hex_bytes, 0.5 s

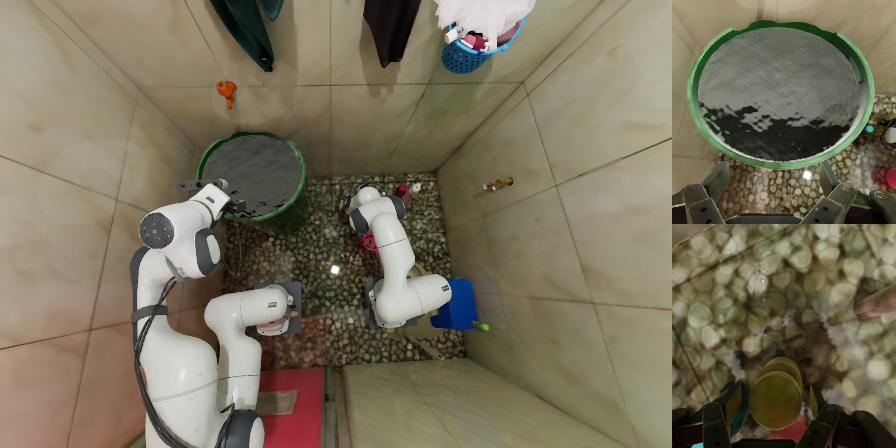R 198 1450 534, 6 99 15, 91 1 -40, 70. L -359 732 262, -4 88 48, 100 0 8, 87. Camera 1544, 2 97 25, 100 -2 0

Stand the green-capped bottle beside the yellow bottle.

7E2BCC4F37EA7D7899376800800800800800800014
